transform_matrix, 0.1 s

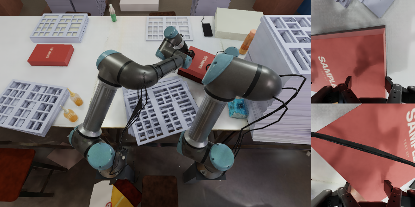R 650 -436 111, 50 -20 -84, 79 50 35, 71. L 740 -211 120, 23 -51 -83, 62 73 -28, 72. Camera -171 19 984, 51 1 -86, 1 -100 -1
right matrix: -0.350 0.793 0.498 0.650 0.843 0.499 -0.203 -0.436 -0.410 0.349 -0.843 0.111; gripper: 0.071
left matrix: -0.747 0.622 0.233 0.740 0.451 0.733 -0.510 -0.211 -0.488 -0.276 -0.828 0.120; gripper: 0.072

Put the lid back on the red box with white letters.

right matrix: -0.354 0.792 0.498 0.652 0.842 0.501 -0.198 -0.434 -0.407 0.350 -0.844 0.099; gripper: 0.072
left matrix: -0.749 0.623 0.224 0.740 0.454 0.730 -0.511 -0.214 -0.482 -0.281 -0.830 0.106
